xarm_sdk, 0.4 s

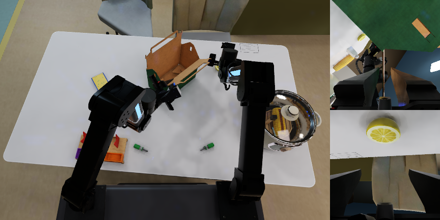R 627 -328 88, 78 -23 -58, 29 96 0, 79. L 440 -53 187, 76 -62 -19, 55 46 70, 23. Camera -3 -4 912, 40 -2 -92, -4 -100 0
right.set_servo_cartesian([627.3, -327.5, 88.0, 179.7, 54.6, 163.0])
right.set_gripper_position(797)
left.set_servo_cartesian([439.8, -53.3, 186.9, 105.4, 43.5, 61.4])
left.set_gripper_position(235)

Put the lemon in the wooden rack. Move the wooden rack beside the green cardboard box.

right.set_gripper_position(806)
left.set_servo_cartesian([436.6, -50.8, 188.4, 105.3, 44.1, 61.3])
left.set_gripper_position(243)
